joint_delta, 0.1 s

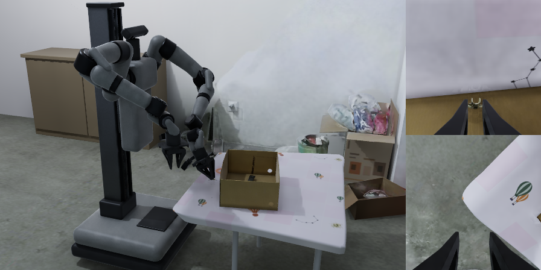R joints -74 84 -88 -111 -23 -22 -55, 310 -310 170, 1 0 -100, 71 71 1, 27. L joints -56 11 -96 -92 -69 8 -62, 391 -101 43, 50 -5 -86, 7 100 -2, 13. Camera 917 -1654 830, -32 88 -34, 94 34 0

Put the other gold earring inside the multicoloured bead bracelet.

R500500500500500500500501 L460576487423512521493487
